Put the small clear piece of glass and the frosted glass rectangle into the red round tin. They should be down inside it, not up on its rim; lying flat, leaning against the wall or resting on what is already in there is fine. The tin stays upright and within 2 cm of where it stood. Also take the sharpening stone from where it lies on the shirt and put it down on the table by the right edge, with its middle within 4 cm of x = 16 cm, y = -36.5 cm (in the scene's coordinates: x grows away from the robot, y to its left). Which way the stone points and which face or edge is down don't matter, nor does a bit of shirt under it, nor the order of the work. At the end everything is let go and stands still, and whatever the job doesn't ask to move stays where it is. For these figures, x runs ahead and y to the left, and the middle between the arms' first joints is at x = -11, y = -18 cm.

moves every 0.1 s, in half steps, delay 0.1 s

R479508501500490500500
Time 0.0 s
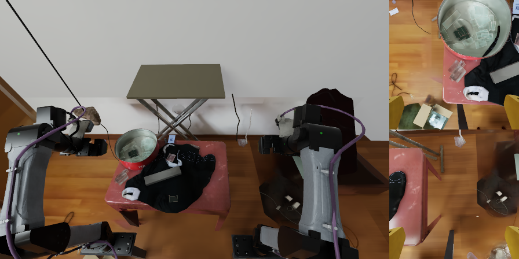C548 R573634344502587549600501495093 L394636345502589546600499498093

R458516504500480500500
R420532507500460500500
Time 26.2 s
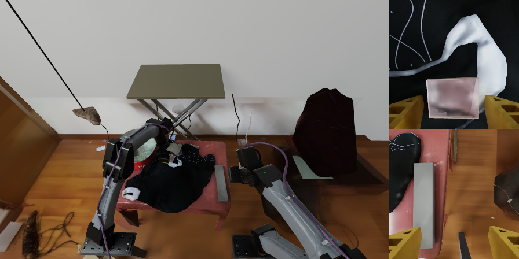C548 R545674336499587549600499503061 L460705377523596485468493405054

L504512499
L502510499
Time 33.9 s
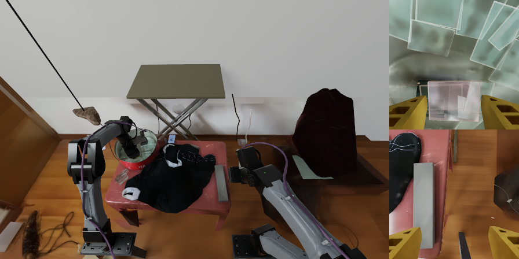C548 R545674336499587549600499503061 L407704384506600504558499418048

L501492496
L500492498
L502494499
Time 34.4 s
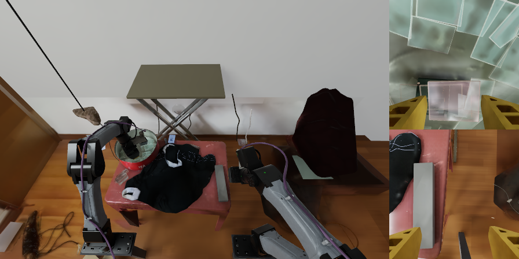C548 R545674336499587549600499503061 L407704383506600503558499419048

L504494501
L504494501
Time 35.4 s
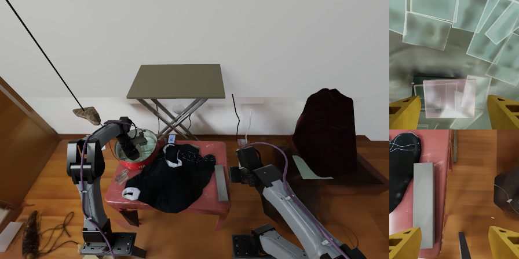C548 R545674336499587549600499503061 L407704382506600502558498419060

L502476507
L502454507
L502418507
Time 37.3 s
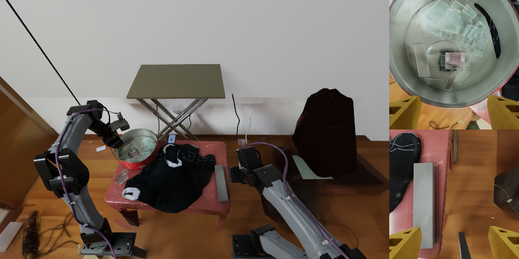C548 R545674336499587549600499503061 L401668380527594519558500419060

L501508502
L500508502
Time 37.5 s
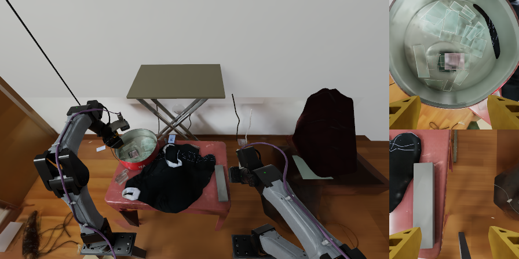C548 R545674336499587549600499503061 L401668379528594519558499418060

L500508502
L500508502
L500508502
L500506502
L500506502
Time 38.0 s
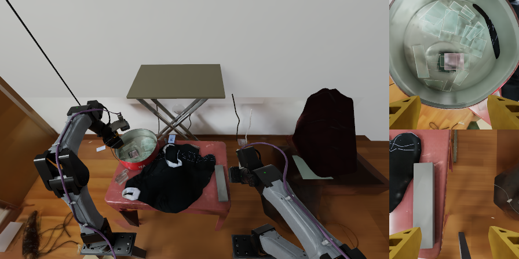C548 R545674336499587549600499503061 L401668380528594518558499418060

hold
hold
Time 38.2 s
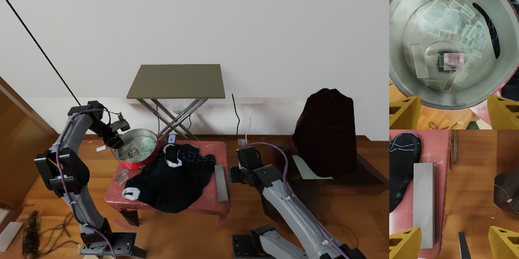C548 R545674336499587549600499503061 L401669380528594518558498418060

hold
hold
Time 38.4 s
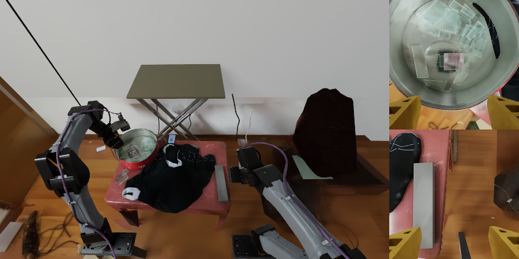C548 R545674336499587549600499503061 L401669380528594518558498418060

hold
hold
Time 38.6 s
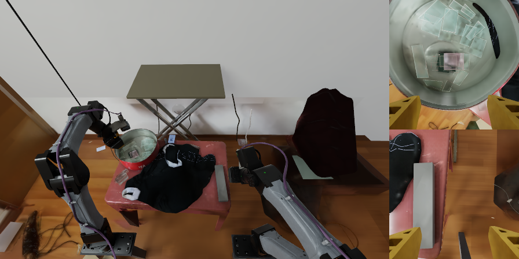C548 R545674336499587549600499503061 L401669380528594518558498418060

hold
hold
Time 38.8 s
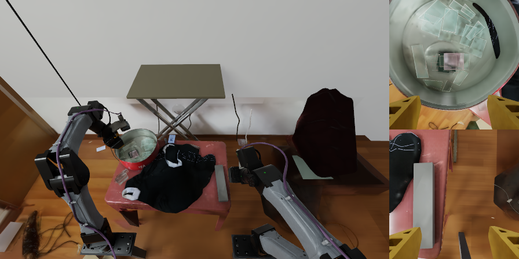C548 R545674336499587549600499503061 L401669380528594518558498418060

hold
hold
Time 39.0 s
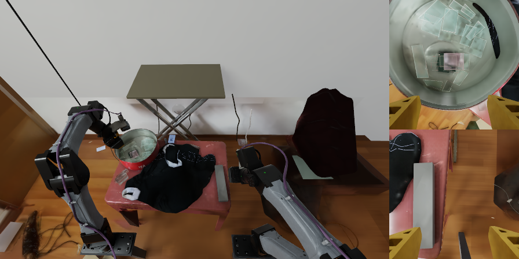C548 R545674336499587549600499503061 L401669380528594518558498418060

hold
hold
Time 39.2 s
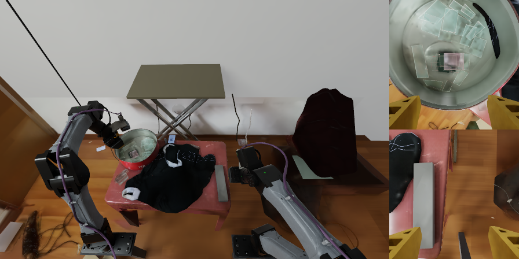C548 R545674336499587549600499503061 L401669380528594518558498418060

hold
hold
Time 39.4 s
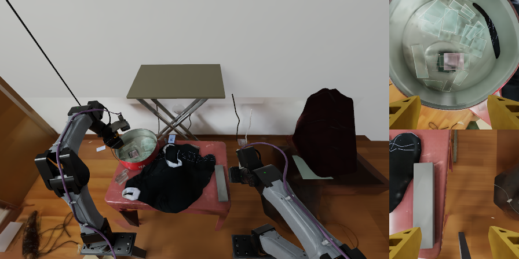C548 R545674336499587549600499503061 L401669380528594518558498418060

done
